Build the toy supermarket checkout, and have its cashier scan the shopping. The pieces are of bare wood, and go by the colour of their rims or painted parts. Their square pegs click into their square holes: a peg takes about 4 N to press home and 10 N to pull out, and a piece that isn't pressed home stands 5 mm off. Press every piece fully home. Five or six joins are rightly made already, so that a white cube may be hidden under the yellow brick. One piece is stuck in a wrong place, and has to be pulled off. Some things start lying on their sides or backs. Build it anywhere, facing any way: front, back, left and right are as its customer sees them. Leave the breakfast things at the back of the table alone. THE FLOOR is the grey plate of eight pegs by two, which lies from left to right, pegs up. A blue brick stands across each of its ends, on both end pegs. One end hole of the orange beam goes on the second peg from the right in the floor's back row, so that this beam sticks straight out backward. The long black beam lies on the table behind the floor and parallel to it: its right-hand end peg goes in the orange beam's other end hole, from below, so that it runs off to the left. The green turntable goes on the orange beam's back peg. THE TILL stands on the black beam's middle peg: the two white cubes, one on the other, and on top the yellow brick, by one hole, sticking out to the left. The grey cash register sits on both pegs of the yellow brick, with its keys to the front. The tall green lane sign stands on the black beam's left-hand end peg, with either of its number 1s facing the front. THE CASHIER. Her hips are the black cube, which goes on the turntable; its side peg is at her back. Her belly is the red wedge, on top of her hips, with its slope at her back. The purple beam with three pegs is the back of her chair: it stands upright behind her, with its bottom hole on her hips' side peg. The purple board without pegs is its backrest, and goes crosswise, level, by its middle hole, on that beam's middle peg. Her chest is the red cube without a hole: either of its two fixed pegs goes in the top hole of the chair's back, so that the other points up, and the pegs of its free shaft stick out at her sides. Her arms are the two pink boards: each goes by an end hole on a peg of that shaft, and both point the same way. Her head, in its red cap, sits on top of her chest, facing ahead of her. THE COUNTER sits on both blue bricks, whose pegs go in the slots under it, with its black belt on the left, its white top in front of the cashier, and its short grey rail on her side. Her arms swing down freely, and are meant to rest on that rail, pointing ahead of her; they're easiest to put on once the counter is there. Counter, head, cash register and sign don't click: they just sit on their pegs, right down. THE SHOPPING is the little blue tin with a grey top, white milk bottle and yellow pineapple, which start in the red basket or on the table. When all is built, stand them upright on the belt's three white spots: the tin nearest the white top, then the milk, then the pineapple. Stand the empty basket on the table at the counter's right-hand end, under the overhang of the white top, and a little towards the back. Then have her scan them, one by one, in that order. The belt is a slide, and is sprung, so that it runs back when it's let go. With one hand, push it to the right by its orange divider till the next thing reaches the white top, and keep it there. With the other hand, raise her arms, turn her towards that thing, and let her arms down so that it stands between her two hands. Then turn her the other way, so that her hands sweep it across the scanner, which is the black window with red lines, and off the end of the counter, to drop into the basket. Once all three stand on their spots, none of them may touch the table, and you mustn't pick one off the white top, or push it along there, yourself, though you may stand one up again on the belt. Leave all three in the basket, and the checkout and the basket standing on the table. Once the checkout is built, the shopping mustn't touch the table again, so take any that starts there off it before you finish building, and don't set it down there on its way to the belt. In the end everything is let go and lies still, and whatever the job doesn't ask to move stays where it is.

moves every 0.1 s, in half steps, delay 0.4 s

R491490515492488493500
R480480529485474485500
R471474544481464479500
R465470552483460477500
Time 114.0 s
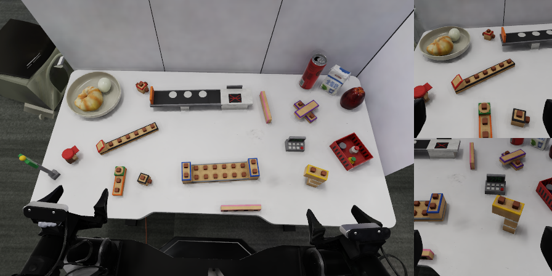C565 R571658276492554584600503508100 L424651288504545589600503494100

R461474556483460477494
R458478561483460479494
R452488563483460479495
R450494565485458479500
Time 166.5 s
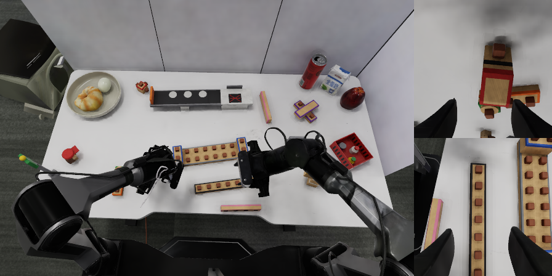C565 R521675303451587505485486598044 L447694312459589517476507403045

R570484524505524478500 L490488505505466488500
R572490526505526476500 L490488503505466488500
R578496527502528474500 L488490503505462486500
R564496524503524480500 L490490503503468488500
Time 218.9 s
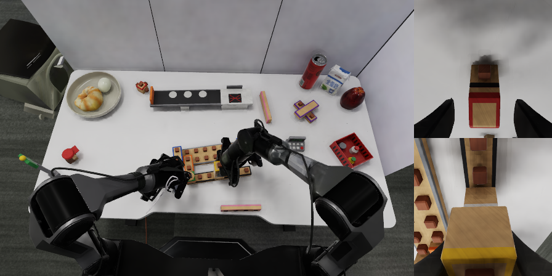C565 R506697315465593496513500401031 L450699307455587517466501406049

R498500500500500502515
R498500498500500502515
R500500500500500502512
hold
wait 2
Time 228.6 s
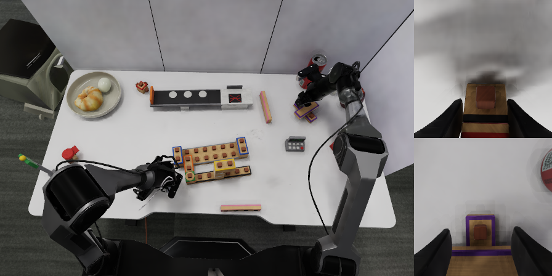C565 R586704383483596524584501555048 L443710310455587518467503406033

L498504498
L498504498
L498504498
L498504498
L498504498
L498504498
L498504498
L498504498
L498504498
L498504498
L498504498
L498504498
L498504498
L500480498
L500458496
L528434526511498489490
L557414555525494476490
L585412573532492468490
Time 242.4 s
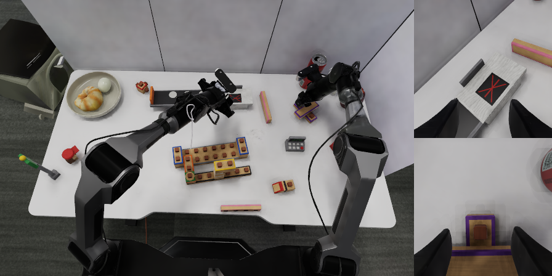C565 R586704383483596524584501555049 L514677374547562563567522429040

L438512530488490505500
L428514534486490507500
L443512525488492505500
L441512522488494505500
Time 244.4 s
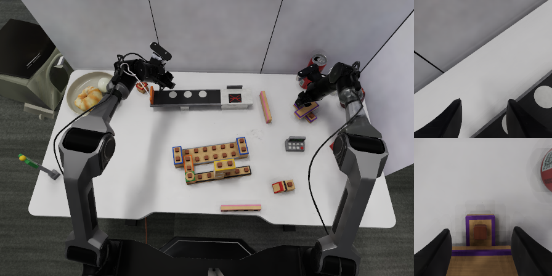C565 R586704383483596524584501555049 L461684399529578556580513442036

L438518502492500493500
L434518502492500493500
L446516499492500493500
L456518495494500494500
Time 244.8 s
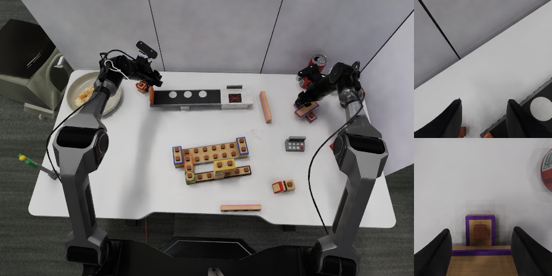C565 R586704383483596524584501555049 L450686401529579553582508443036

L468520494494500494500
L476522493494500494500
L479524491494500494500
L481520491494500494500
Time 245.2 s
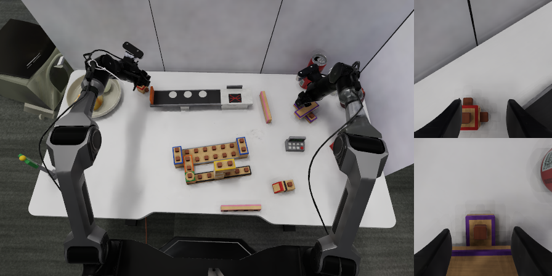C565 R586704383483596524584501555049 L439689402530580552583505444036

L483516489494502494500
L487516489494502494500
L489518489494502496500
L489516489494500496500
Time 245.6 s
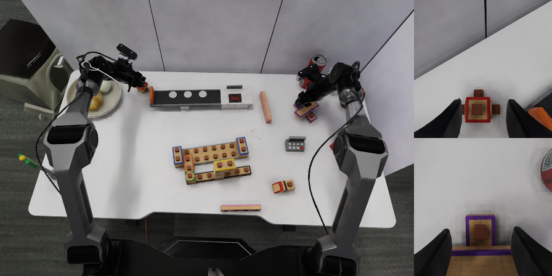C565 R586704383483596524584501555049 L435691403531580552584503445036

L491516489494500496500
L495514490494502496500
L499512490494502496500
L503508490496502496500
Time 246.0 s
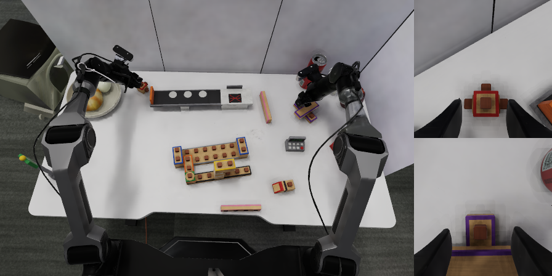C565 R586704383483596524584501555049 L432693403531580551584502446036

L503504490496502496500
L504502492
L504502492
L504502492
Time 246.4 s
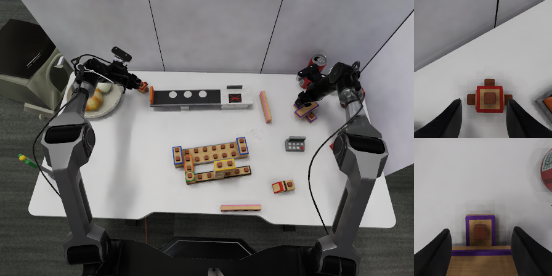C565 R586704383483596524584501555049 L431694403531580551584501446036

L502502494
L502502496
hold
hold
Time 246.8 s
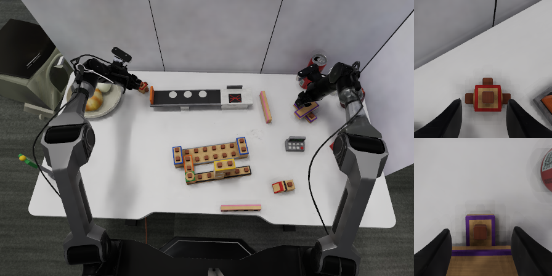C565 R586704383483596524584501555049 L431694402532581550584500446036

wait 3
L506512508
L513522513
L515528517
L513522515
L513516517
L513512519
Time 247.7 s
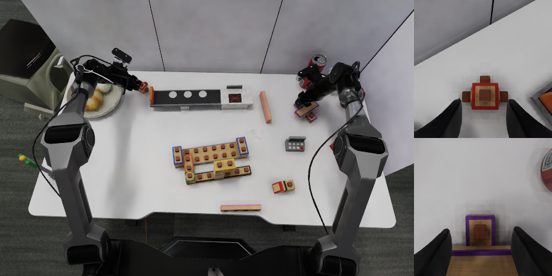C565 R586704383483596524584501555049 L431696402533581549584499445036

L511510521
L511512521
L511508517
L509508517
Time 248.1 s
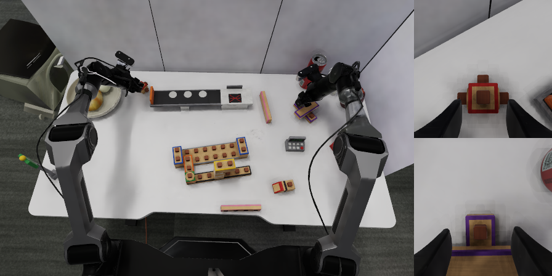C565 R586704383483596524584501555049 L432700402533582547583498445036

L511510519
L509508517
L507506514
L505502512
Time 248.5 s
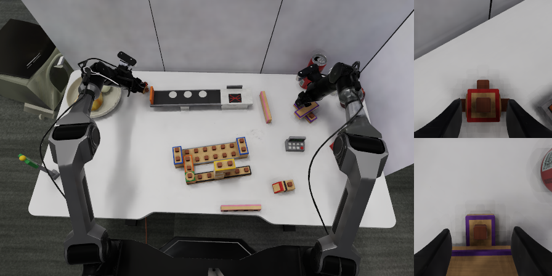C565 R586704383483596524584501555049 L433702404534582547583497445036

L505498512
L505498512
L505498512504498502464
L504500508504498500464
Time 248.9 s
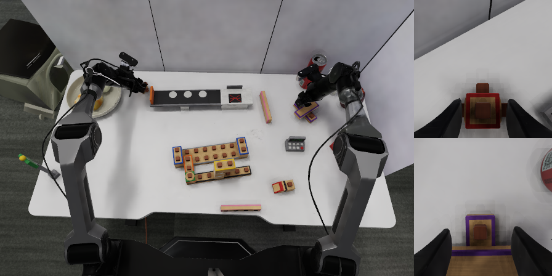C565 R586704383483596524584501555049 L434703404534581547583497445036

L502500506502498500480
L500502502500500502488
L500502500500500500488
L500500500500500500488
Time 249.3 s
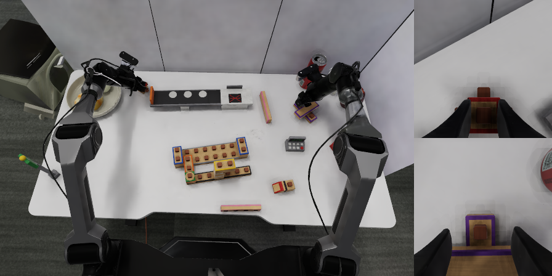C565 R586704383483596524584501555049 L434703405533581548584498445020

hold
hold
hold
hold
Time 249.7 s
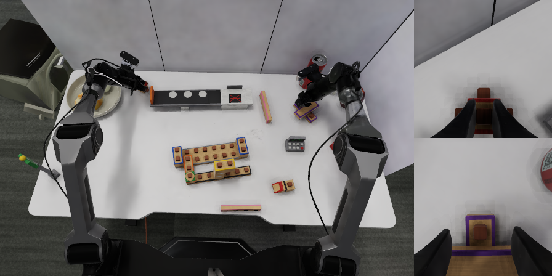C565 R586704383483596524584501555049 L434703406533581549584499446012

L500478498
L500454498
L514414497504504500490
L530378496510508499490
L560370490510510499490
L585378483508510500490
L595414476502508500490
L593444474500508500490
L585462475
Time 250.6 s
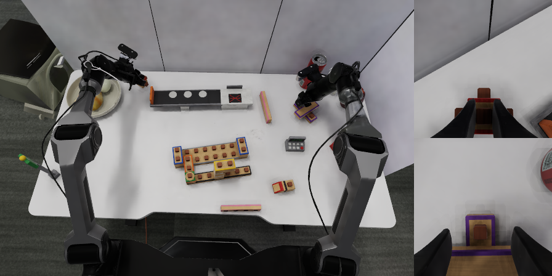C565 R586704383483596524584501555049 L437692407534579551583500445012

L553474483
L553478481498502500490
L561482480496500500490
L575482475
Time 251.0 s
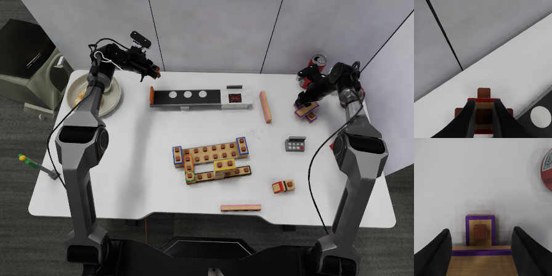C565 R586704383483596524584501555049 L452679404536578551580502440012

L557482481
L557488479498502500490
L561490478498502500490
L571494476
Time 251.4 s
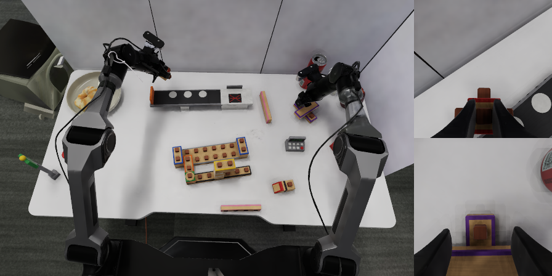C565 R586704383483596524584501555049 L462678402536579550580501440012

L555492481498500502490
L557494479
L559498478
L570504472498500500490
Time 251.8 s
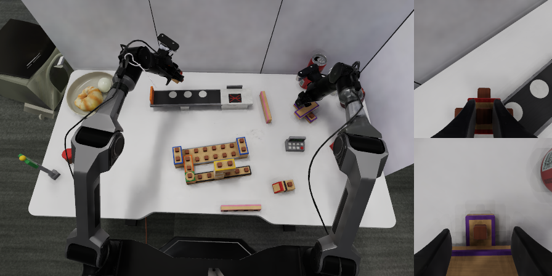C565 R586704383483596524584501555049 L473678398537580547579500439012

L553504481
L553508479
L557510477498498500490
L568510472
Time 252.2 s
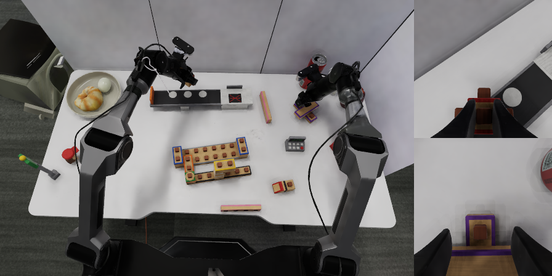C565 R586704383483596524584501555049 L484678394536581547579500438012

L551508477
L553508475
L557508475502500500490
L566512468
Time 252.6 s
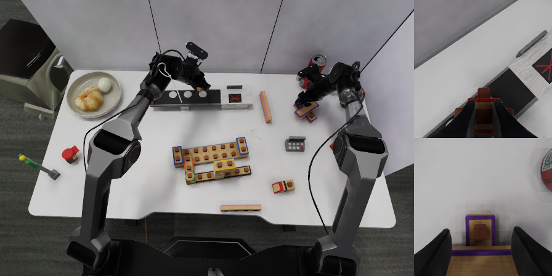C565 R586704383483596524584501555049 L493679390537581545578500438013

L548510473
L550512471
L552512469500500500490
L562516462
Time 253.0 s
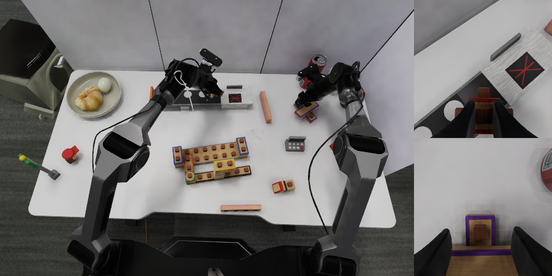C565 R586704383483596524584501555049 L505682385536582545578499437013

L546514471
L548512469
L552508467502500500490
L562512460
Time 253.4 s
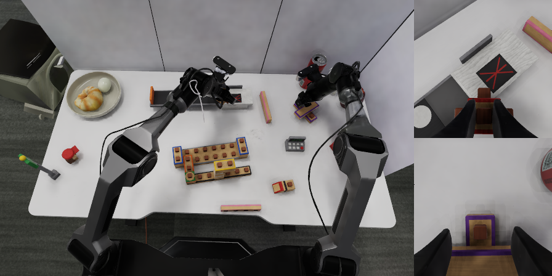C565 R586704383483596524584501555049 L513684380537582544578499437013

L546508469
L546508467502502498490
L550508463
L557510456504502498490
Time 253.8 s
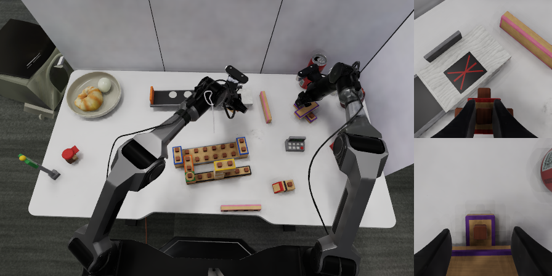C565 R586704383483596524584501555049 L522687373536583543577499436013

L542510465
L542514461502502498490
L545516457502502498490
L553518451
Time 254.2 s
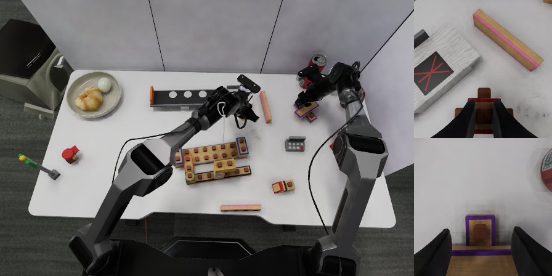C565 R586704383483596524584501555049 L532689365537583542576499435013

L542514461
L541512457502504498490
L543510455504504496490
L547508451504504496490
